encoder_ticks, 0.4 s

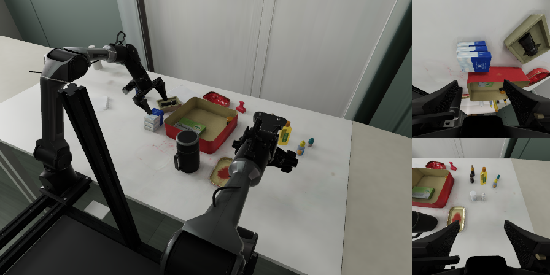R joints 1 47 -36 0 45 0, 228 -296 195, 64 0 -76, 0 -100 0, 97. L joints -2 115 -89 -31 70 -78, 407 198 110, 3 -45 -89, 100 -4 5, 99. Camera -285 -358 703, 67 32 -67, 43 -90 0
2062,2577,1634,2046,2558,2052,97,2023,3356,1032,1700,2845,1160,99

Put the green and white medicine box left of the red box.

2062,2577,1634,2046,2558,2052,96,1814,3460,803,1840,2867,906,99
